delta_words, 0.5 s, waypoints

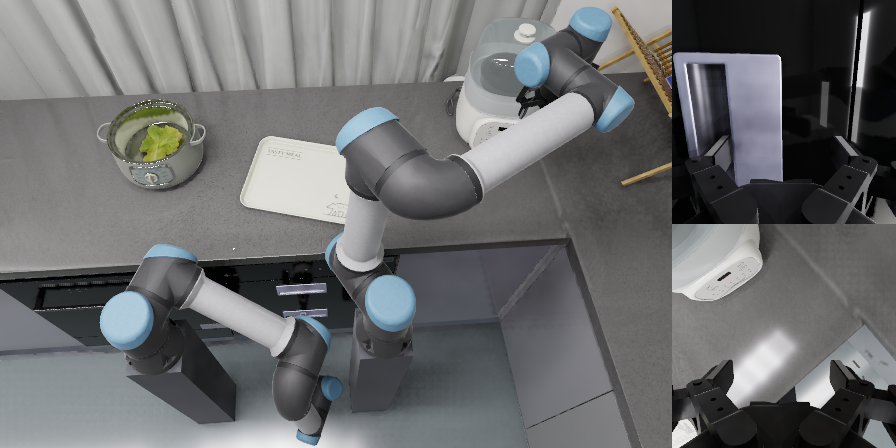R 495 905 817, 1 100 0, 76 0 -66, 85. L -117 1695 623, -6 -35 93, 3 -94 -35, 85. Camera 1917, 0 86 51, 100 0 0

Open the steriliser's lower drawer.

R right 0 tipaway 0 L right 4 up 6 near 8 tipaway 0 close 1
